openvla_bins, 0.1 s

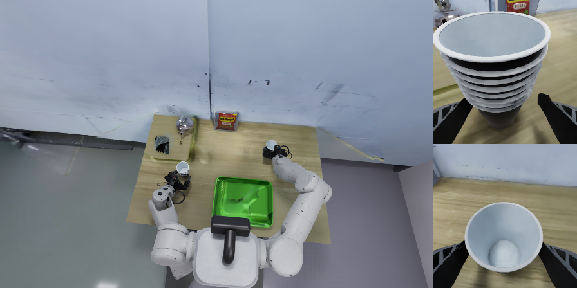R 358 22 1392, -4 -43 90, 100 -3 3, 78. L -199 183 1302, 38 -43 82, 89 43 -19, 82. Camera 1319, 2 -43 -90

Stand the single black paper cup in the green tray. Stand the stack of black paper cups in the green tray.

128 128 128 128 128 128 248 128 126 129 128 128 128 255
